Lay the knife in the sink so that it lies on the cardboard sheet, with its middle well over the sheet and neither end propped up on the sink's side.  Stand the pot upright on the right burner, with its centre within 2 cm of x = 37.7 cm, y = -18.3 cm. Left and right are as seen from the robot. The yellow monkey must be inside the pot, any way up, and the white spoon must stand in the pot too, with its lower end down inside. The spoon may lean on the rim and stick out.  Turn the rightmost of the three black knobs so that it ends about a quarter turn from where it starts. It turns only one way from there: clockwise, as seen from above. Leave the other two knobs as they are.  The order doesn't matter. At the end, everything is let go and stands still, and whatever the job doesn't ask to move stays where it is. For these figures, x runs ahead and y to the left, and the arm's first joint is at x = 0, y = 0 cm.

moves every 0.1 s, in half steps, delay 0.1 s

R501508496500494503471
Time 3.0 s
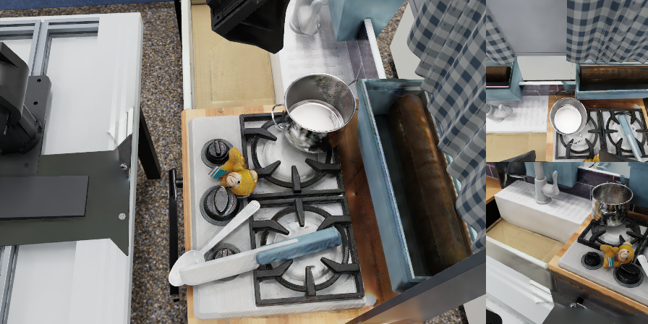C563 R506589337572569498503495400074

R500516490498488506471
R502536467498482513485
R503558448498476520507
R506582430499476529500
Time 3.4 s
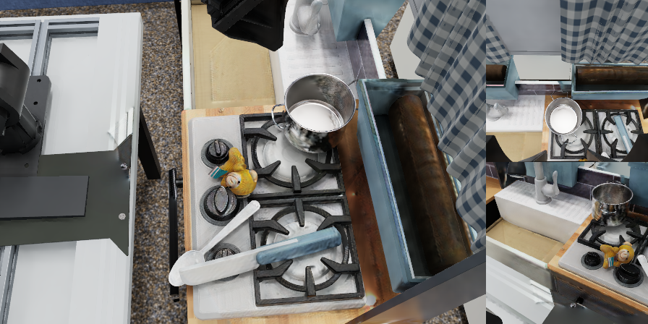C563 R507590331571570498505493400046

R505596425497474535500
R501598424499474536500
R495594425499474536500
R491594424499474539500
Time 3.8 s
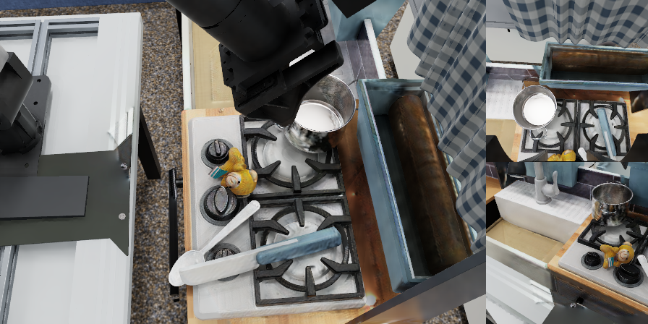C563 R509603315560580499511490401046

R489594423501476540500
R486596423501478540500
R484598424502478541500
R483588435505482538500
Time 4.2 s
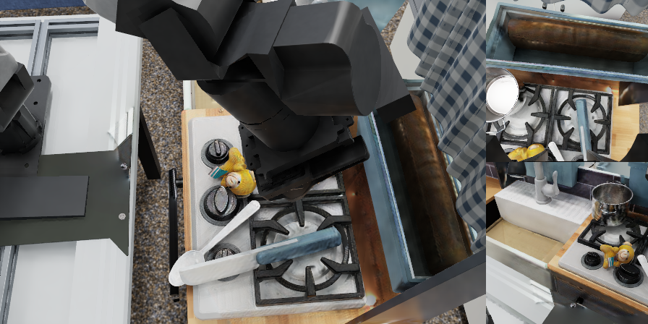C563 R511614299547588499519489402046

R486580445505484534500
R483562468506490526500
R483550483508494520500
R480536498507496517500
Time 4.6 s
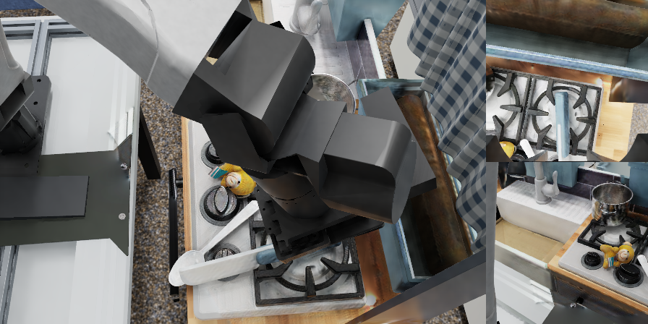C563 R513621291540592500523490403046

R479530502508496516500
R478528506508498516500
R477528508508498516500
R476530510508498516500
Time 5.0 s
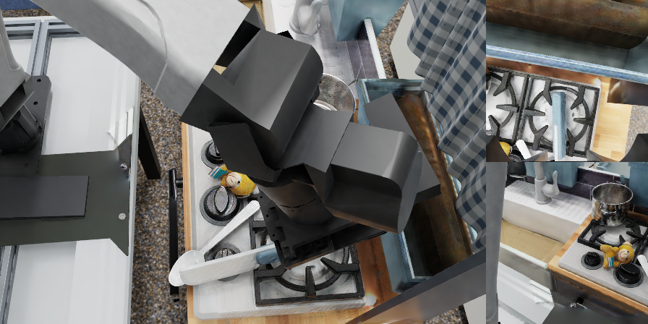C563 R513622290539592500524490403046

R476530510508498516500
R477526508508498513500
R484516505506500509500
R492506504
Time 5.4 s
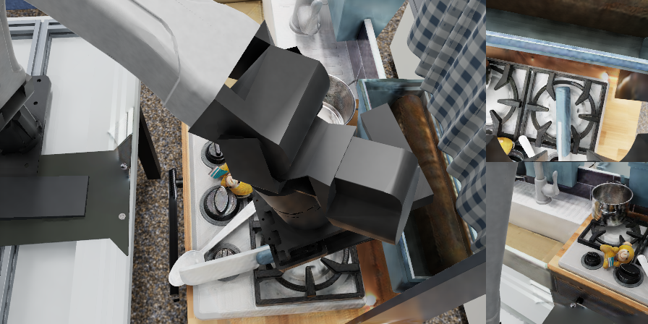C563 R511625290534594503525494403046

hold
hold
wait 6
R511512498499498494500
R521526495497496490500
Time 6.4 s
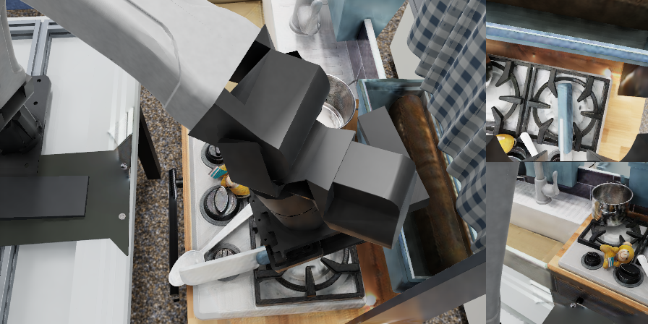C563 R510625291532595504525495403046

R521548498496494492500
R516568502497494493500
R508570503498496499500
R503558502500496500500
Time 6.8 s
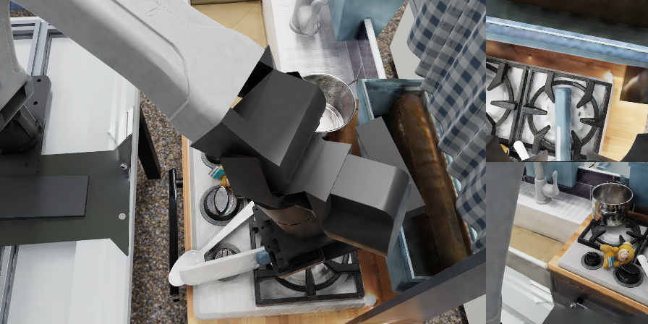C563 R511631291533594504526495404046

R504540501
R503532502500498497500
R500524503
R503518502
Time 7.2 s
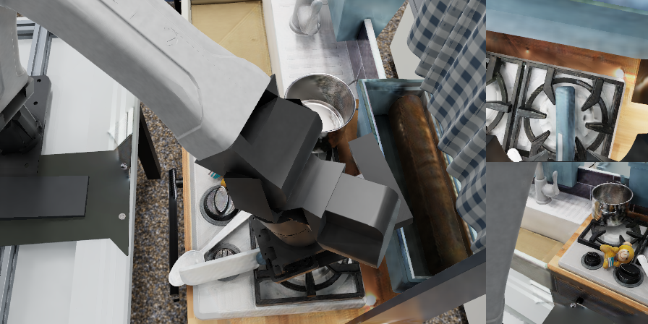C563 R511637291532595505527496404046

R502512501
R502510501
R502510501
R502510501
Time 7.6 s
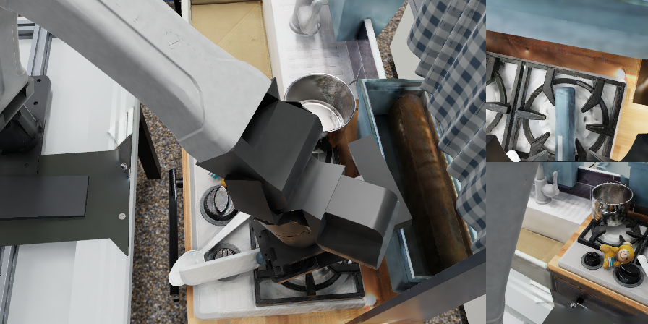C563 R511638291532594505527496404046

R500510503
R500506503
hold
hold
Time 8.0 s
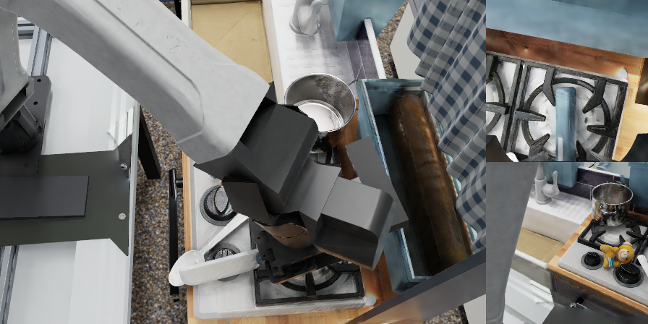C563 R510639291533594505527496404046

hold
hold
hold
R499500502500498500460
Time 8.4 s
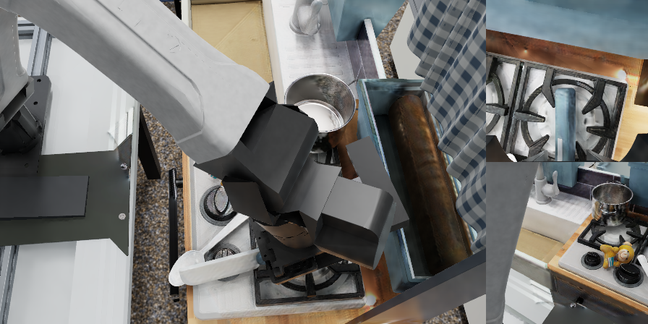C563 R511639291533594505527496404046

R500500500500498500460
R498500499500500500468
R500500497497500500481
R500498497497500500481
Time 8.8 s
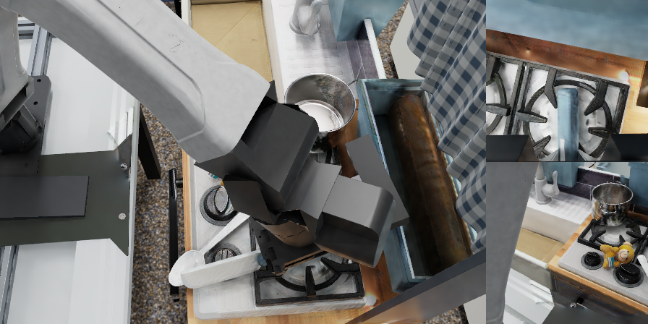C563 R511639292533594506528496404020

R500498497497500500481
R488486499499500504490
R478472504501498508490
R475440504495488506490
R472406504490480503490
R463386517479458495490
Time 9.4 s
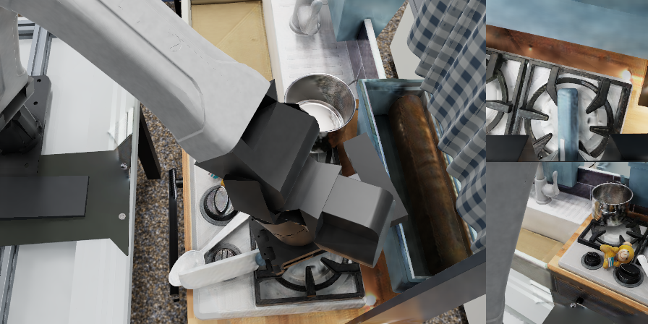C563 R510638292532595507531496405020

R460374528469438485490
R451384544464424479490
R433408558464418481490
R423432565466422483490
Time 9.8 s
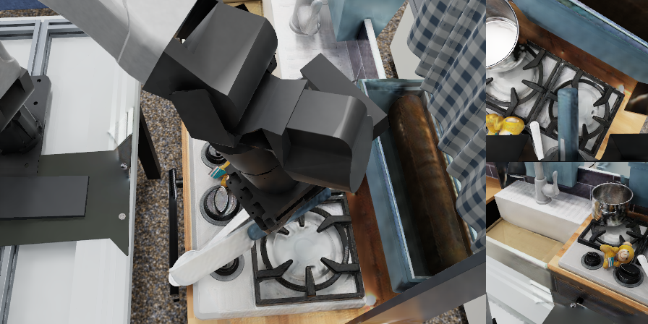C563 R505620299541591505559478423020

R425440569470426480490
R435454586472442477490
R446466602476454475490
R464494622483472475490
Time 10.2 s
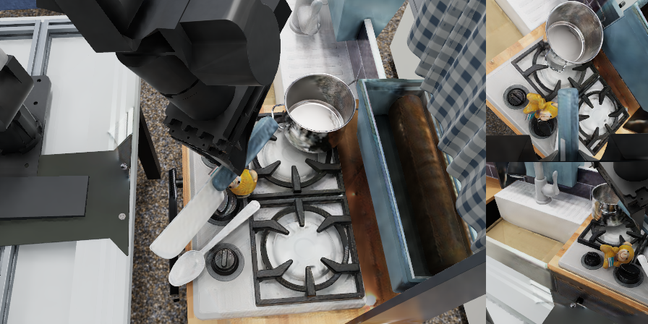C563 R495614315548587510579462451020

R481512625488488476490
R495522630492498477490
R501524632496504475490
R504522634500506473490
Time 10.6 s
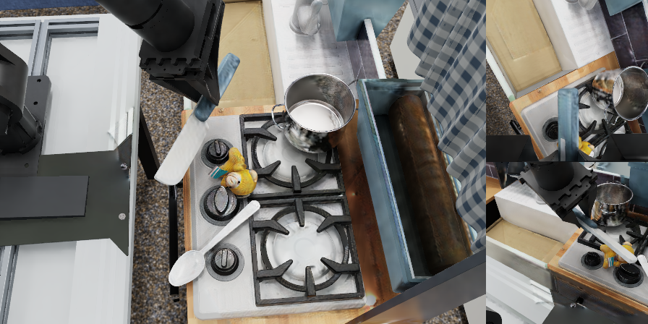C563 R490620337549586515585457469020

R506522638503506472490
R505524642504504474490
R503532646504502478490
R502538647504498481490
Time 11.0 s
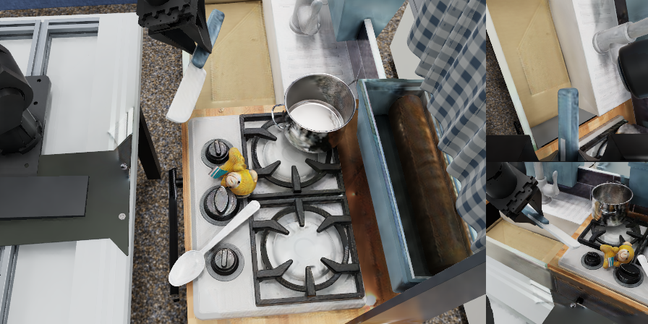C563 R487627364553583520585450482020

R504540648506494482490
R531546641507492487490
R560544642509490491490
R599550629511494495490
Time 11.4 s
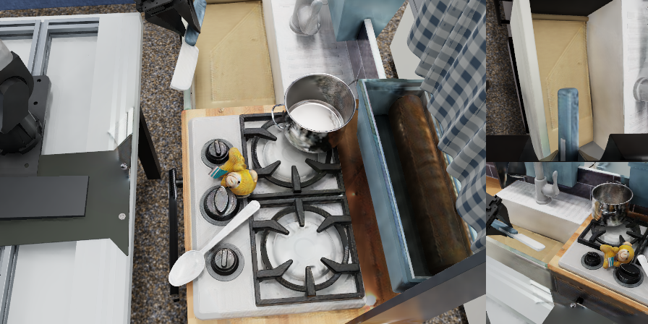C563 R484643386548585520587451498020

R616560616513492499490
R606570589514494505490
R588578569513496509490
R558566549513498509490
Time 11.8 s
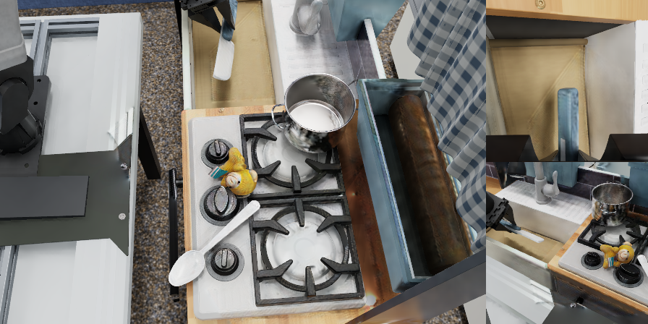C563 R498658398545587521589455499020

R538554540513498509490
R527532527513498507490
R526520522510500503490
R525508520510500500490
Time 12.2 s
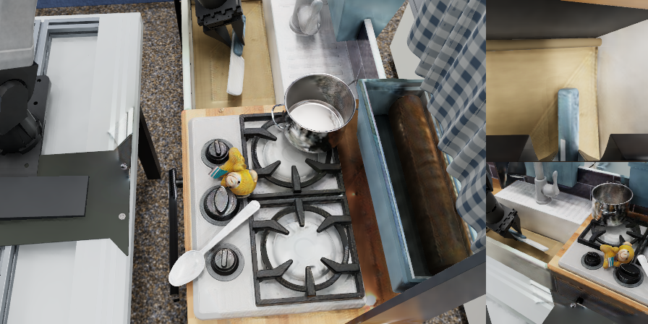C563 R500667400539589522592460499020

R520502520508500499490
R518498520507500500490
R516498519507500500490
R517498517507502500490
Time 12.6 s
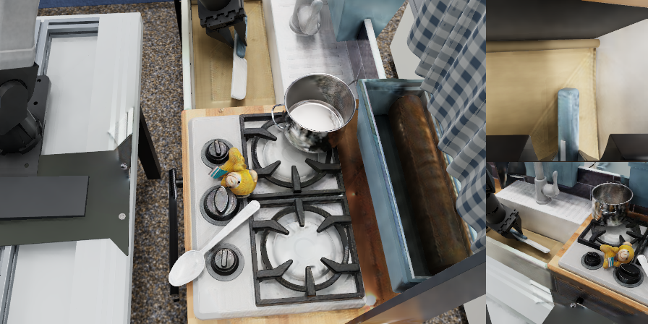C563 R501668400540589523591459498020

R515498516507502500490
R512496514
R509494509
R506494505
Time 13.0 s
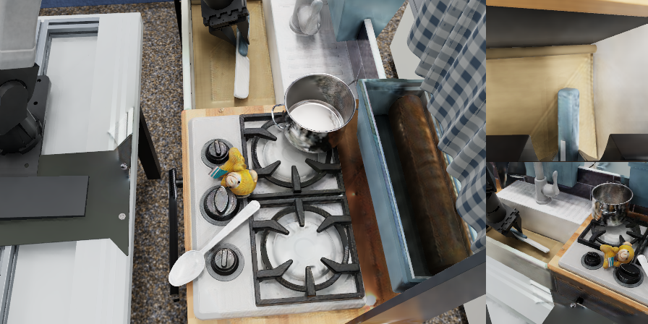C563 R502668402539589525592460498020

R506496502
R504496501
hold
hold
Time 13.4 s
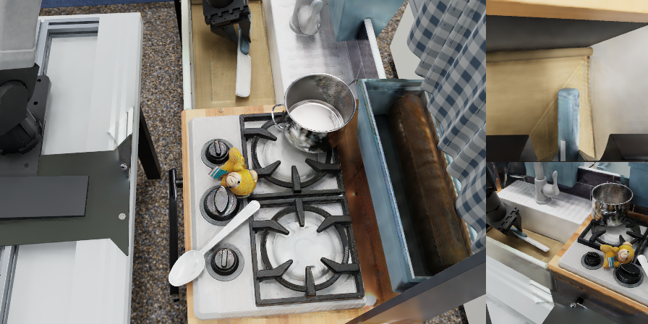C563 R502668402539588526592460497020

hold
R501498498500500500515
R501498498500500500515
R501500498500500500515
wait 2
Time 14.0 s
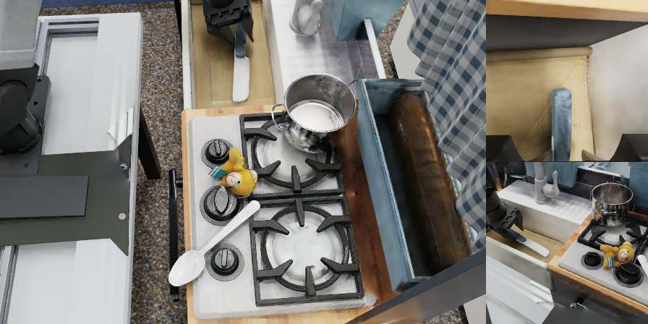C563 R503668402539588525592460497034

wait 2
R493486493496500502500
R487474488494500505500
R480440483495502506500
R477406481495504506500
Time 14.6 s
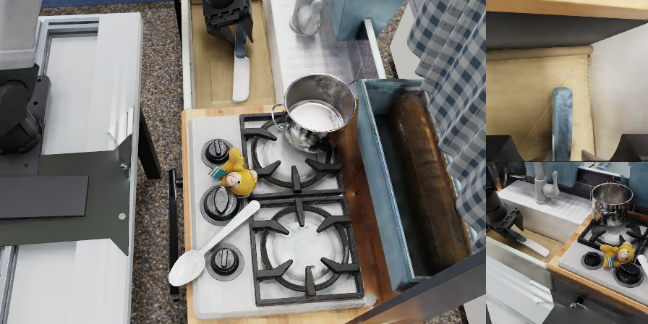C563 R502667402538589524592461498034

R458374477500512503500
R434364472503518502500
R392378451498520506500
R352400428492520511500
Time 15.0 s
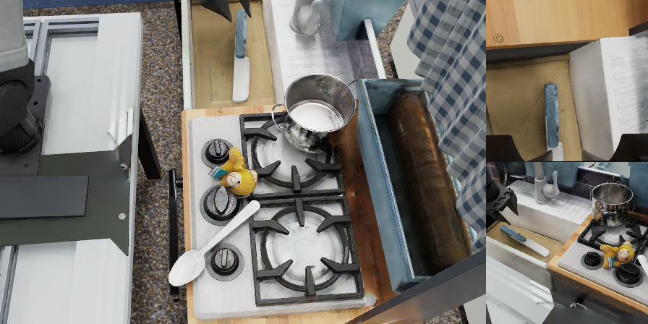C563 R498645402542586529591459489034

R352422390485518517500
R373428361483516517500
R419434335484518518500
R452440322485518517500
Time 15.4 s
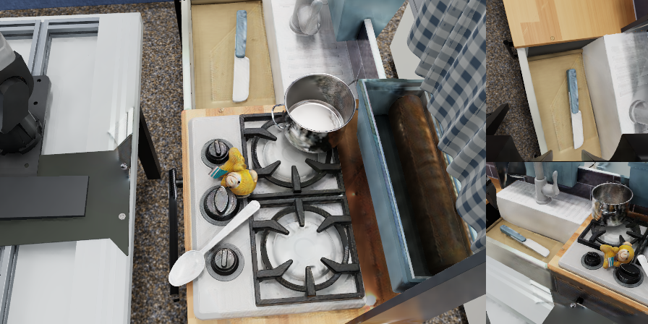C563 R481629390541587528591463483034

R477452320489524519500
R482462331492524521500
R508478363499536529500
R534486389504550532500
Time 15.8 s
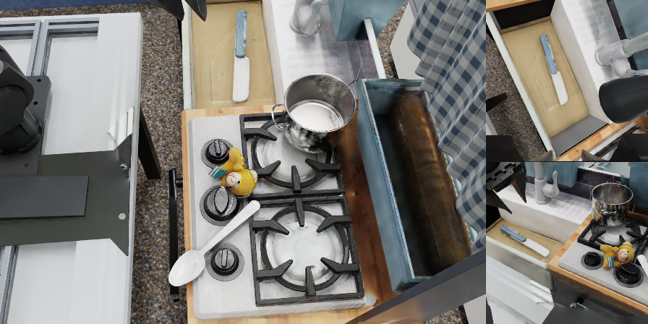C563 R485619367544587521587465464034

R568492426511560533500
R588496453517566532500
R592504465522570531500
R587506469522572531500
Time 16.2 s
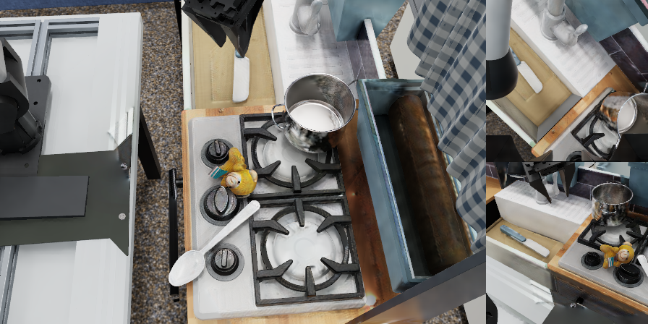C563 R500617352539591512572477435034

R572506473521562525500
R560504479519552521500
R532504486514534518500
R517504490509520514500
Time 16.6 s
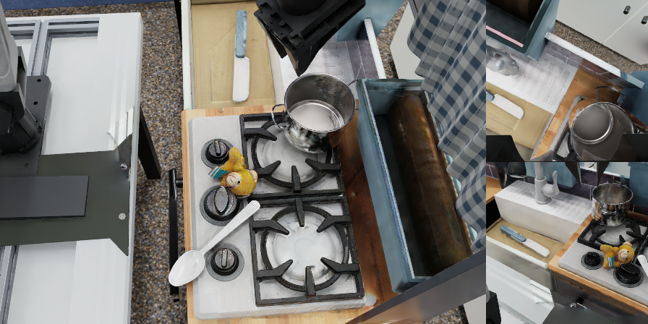C563 R518617346537592509547490412034

R494508498505510514500
R480508503502504514500
R475510504502502514500
R476508505502502514500
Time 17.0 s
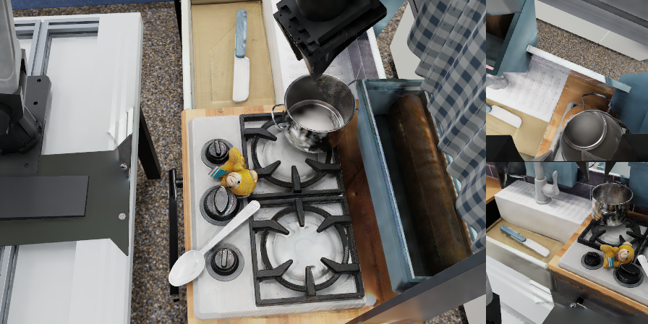C563 R520617345537593509543491410034

R479508505502502511500
R479508505502500511500
R480508503500500510500
R486506502500500507500
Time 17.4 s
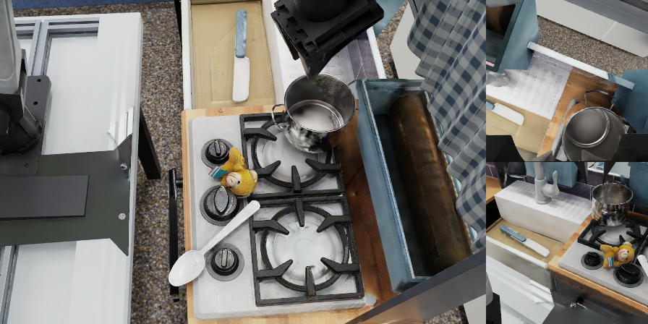C563 R518618345534594509543493410034

R493504503
hold
hold
hold
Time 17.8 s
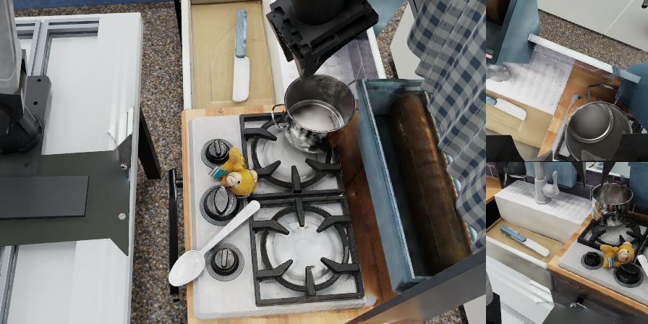C563 R517618345531595509543494410034

hold
R513510502502504494500
R525522506501510491500
R529544508501514491500
R529566508500514493500
R514572505500510497500
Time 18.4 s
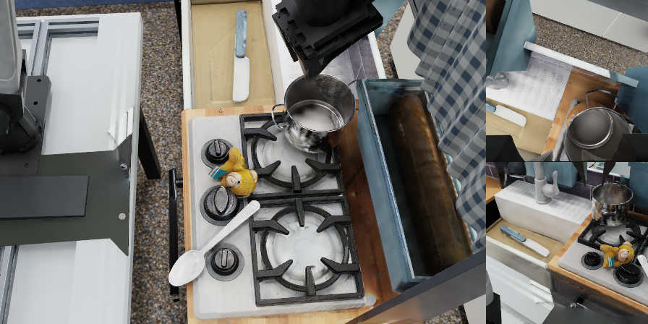C563 R519620346534594509539495408034

R503566502497504500500
R498550499
R498538499495500496500
R500530497
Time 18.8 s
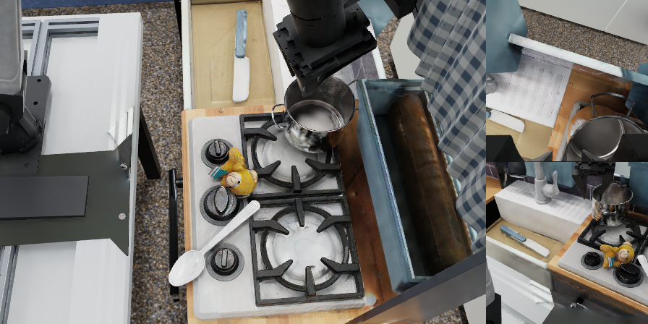C563 R519628347531595509536497407034

R501522498
R502518497
R501518496
R500518497
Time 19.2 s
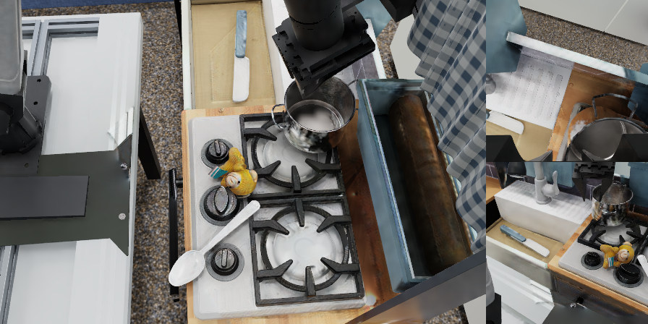C563 R519629347532594509537496407034

R498518496
R498514496
R501506496
R505502496
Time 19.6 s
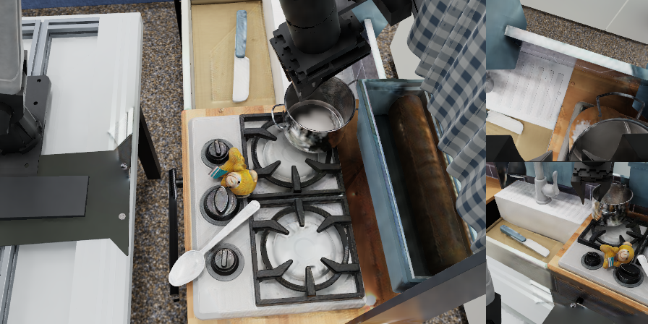C563 R518631347532594509537496407034

R502500497
hold
hold
hold
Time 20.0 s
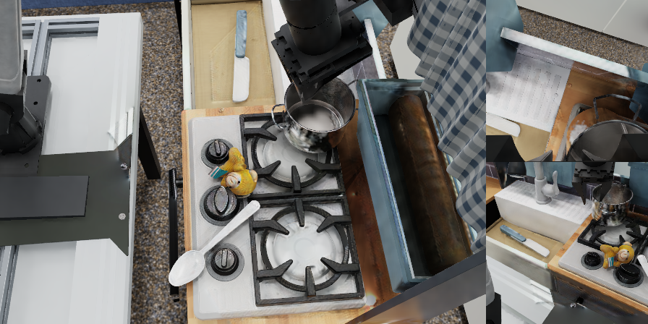C563 R519632346533594507536494407034

hold
hold
R499498502502500501466
R497498500502500501466
R497498500500500503480
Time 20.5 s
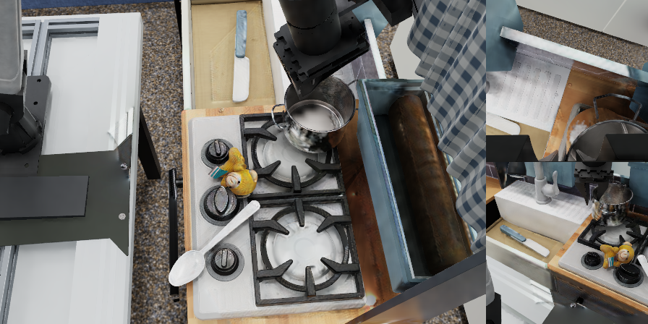C563 R519632346533594507536494407013

R498498499500500503494
R498498499500500503494
R498498499500500503494
R482490501500496503494
R466484503499494504494
R439466503501482506494
R409450503500472507494
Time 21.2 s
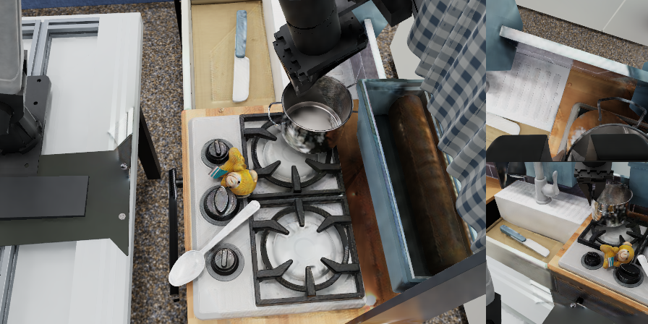C563 R518632346533594507537494407006

R409438476501450506494
R429432451504432498494
R455442413506420495494
R460454377506416495494
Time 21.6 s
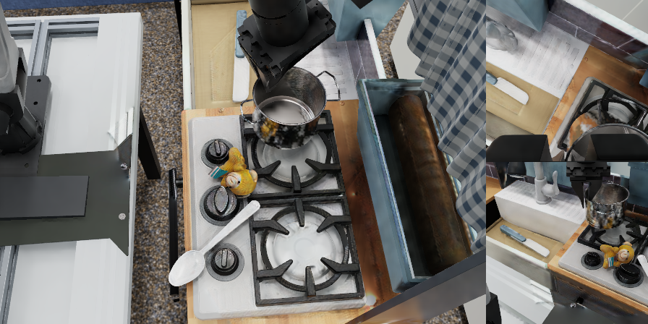C563 R508625342527595513555495417006

R470468364507416497494
R483466369507418493494
R508470377508424489494
R521486382508430489494
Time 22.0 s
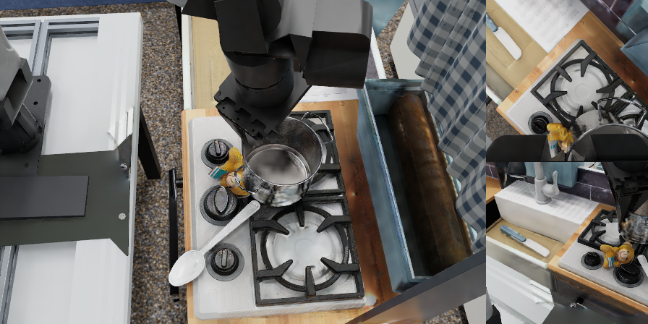C563 R503621317520596522577498437006

R522500398504444491494
R526504413503456490494
R526516447504472488494
R528526468502484487494
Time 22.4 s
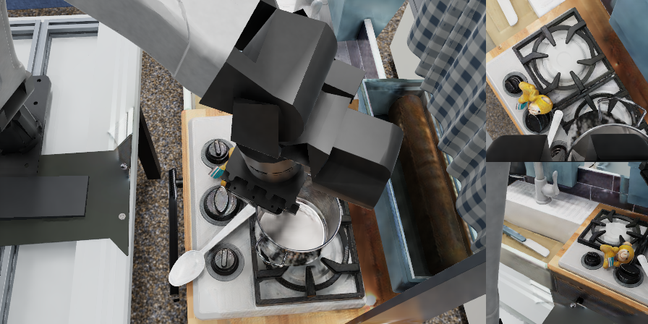C563 R506623299516595526589498454006

R521532491503490490494
R521534498503494490494
R513534502504496491494
R508532503505496494494
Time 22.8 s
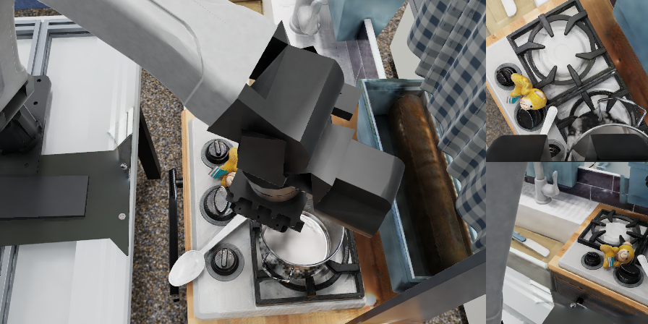C563 R507628297515595528590499457006

R512520501503496492494
R516512499504496491494
R518506499503498490494
R517504500503498490494
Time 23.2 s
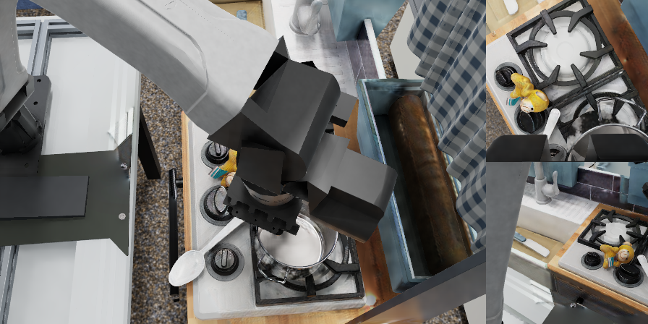C563 R506630298514595528591500458006

R516504499503498490494
R514504501504498491494
R513504499503498492494
R508502499502498494494
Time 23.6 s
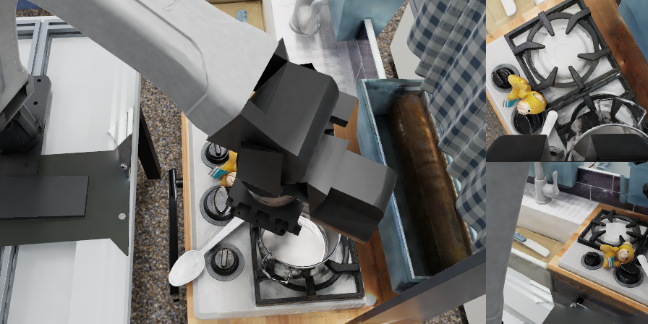C563 R507631298516594529591498458006

R504502498
hold
hold
hold
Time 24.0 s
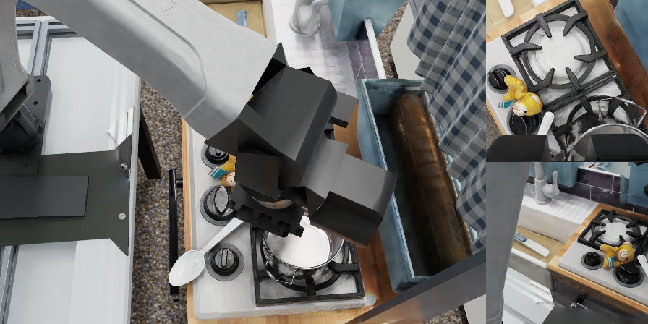C563 R508631298518594530591496459006

hold
R500498500499500502536
R500498500499500502536
R500500500499500502530
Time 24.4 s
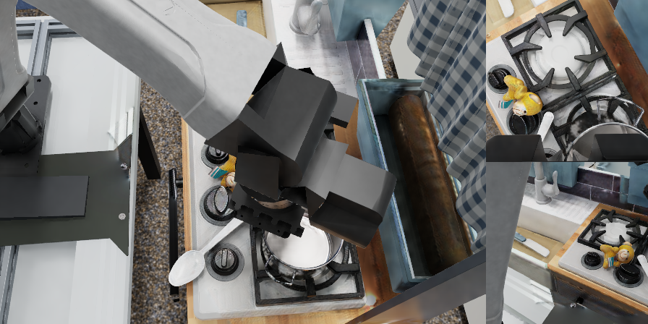C563 R508631298518594530591496459022

R500500500499500502509
R498498499
R500498500
R500498500
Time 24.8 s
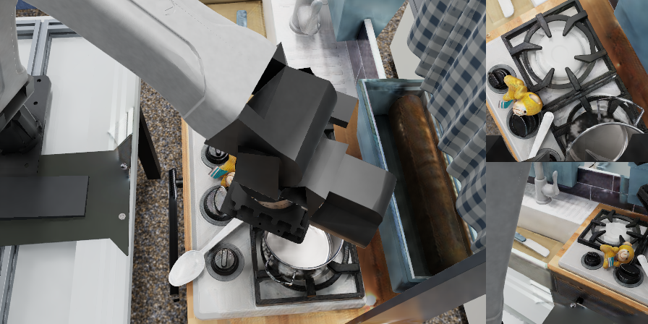C563 R508631298518594530591496459042

hold
R489486502501500506500
R481472506503500510500
R481444506501498508500
R488420503499494504500
R492422511490480497500
R493432520481466491500
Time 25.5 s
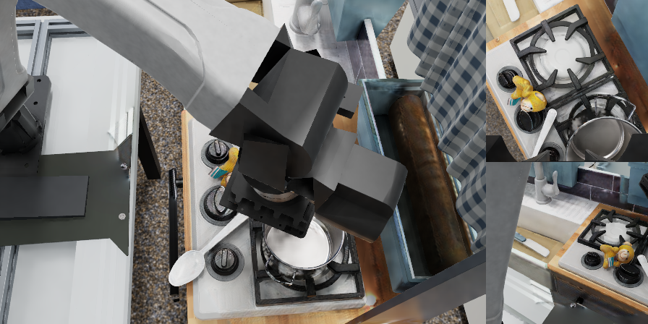C563 R509625298516594531591497460042

R482452546472446487500
R478462568467432481500
R469492581468428479500
R479514576469430475500
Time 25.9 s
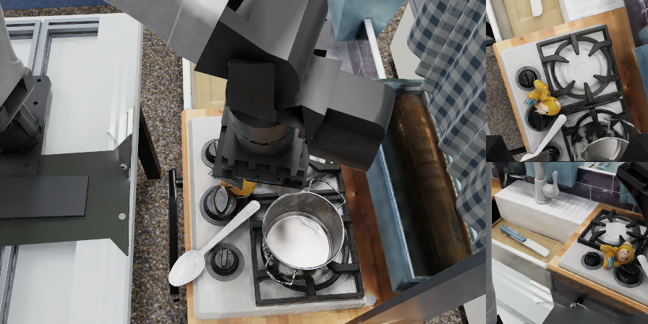C563 R506620308512596526598492485042

R486534557475446477500
R491542543481458479500
R495530524487474483500
R493518513489482487500
